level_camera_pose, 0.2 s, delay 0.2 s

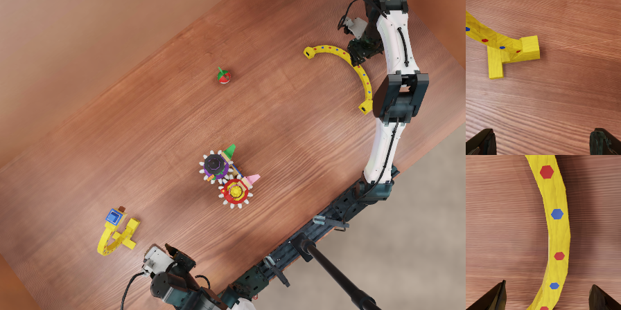R 396 1191 412, 2 98 -21, 86 9 50, 49. L -192 1086 -171, -53 74 42, 64 2 77, 49. Camera 1273, 0 100 9, 100 0 0
R599798353502598479586509550049 L452772207447574542564502577049

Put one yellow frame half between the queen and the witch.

R601799356501597477586511550049 L430769203425548545554506584049
